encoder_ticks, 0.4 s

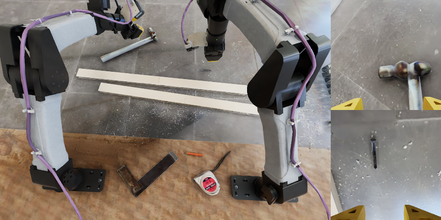R joints 21 144 140 -82 11 -67, 477 -161 105, 13 -15 -98, 99 -3 13, 29. L joints -7 141 113 -11 30 46, 624 149 114, 61 -58 -54, -79 -51 -34, 46. Camera 54 -4 577, 35 3 -93, 4 -100 -2
2287,3688,3642,1116,2169,1282,29,1967,3651,3339,1921,2385,2569,46

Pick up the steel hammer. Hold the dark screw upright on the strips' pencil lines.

2289,3707,3659,1103,2169,1278,30,1966,3644,3324,1901,2374,2570,46
